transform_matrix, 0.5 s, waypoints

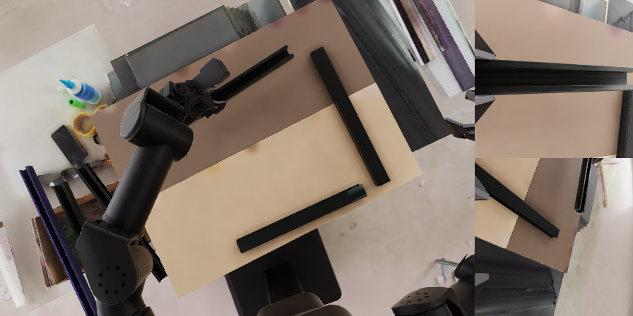R 359 -534 217, 71 41 -58, 50 -87 0, 75. L 608 -20 111, 10 -48 -87, -98 -22 0, 37. Camera 396 -24 919, 5 1 -100, -35 -94 -3
right matrix: 0.503 0.495 0.708 0.359 0.283 -0.869 0.406 -0.534 0.816 -0.004 -0.578 0.217; gripper: 0.075
left matrix: 0.192 -0.976 0.105 0.608 -0.848 -0.219 -0.483 -0.020 0.494 0.004 -0.869 0.111; gripper: 0.037

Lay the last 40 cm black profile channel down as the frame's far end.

right matrix: 0.504 0.495 0.708 0.359 0.284 -0.869 0.406 -0.534 0.816 -0.004 -0.578 0.217
left matrix: 0.300 -0.954 0.029 0.553 -0.592 -0.210 -0.778 -0.096 0.748 0.216 -0.627 0.124; gripper: 0.000
